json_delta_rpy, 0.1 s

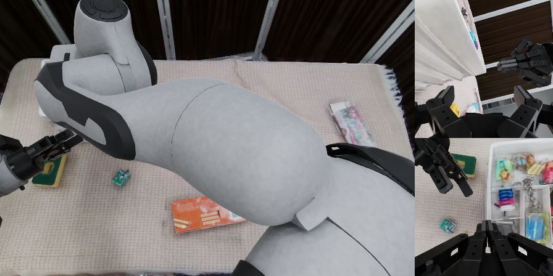R 478 276 228, -5 34 -94, 99 12 -1, 1. L 419 341 175, 60 -80 0, -21 -15 97, 85. Camera 157 9 869, 36 -2 -93, 3 -100 3

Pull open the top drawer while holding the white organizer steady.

{"right": {"position": {"x": 1.3, "y": 1.0, "z": -5.5}}, "left": {"position": {"x": 9.2, "y": 1.7, "z": -1.8}}}
